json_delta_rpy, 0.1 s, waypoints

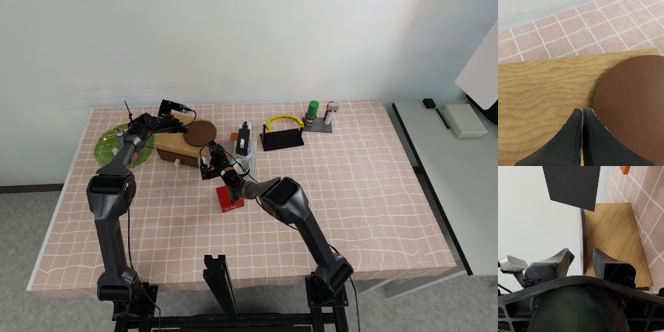R 492 58 114, 91 42 -5, -6 0 -100, 31. L 586 180 140, 62 -33 -71, -45 -89 3, 0. Camera -158 -44 950, 55 -3 -83, -6 -100 0

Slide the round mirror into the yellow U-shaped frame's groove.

{"right": {"position": {"x": 30.7, "y": 12.3, "z": -2.0}, "rotation": {"roll": -0.6, "pitch": 0.8, "yaw": -0.8}}, "left": {"position": {"x": -79.3, "y": 14.5, "z": 20.0}, "rotation": {"roll": -24.9, "pitch": 14.3, "yaw": 0.0}}}
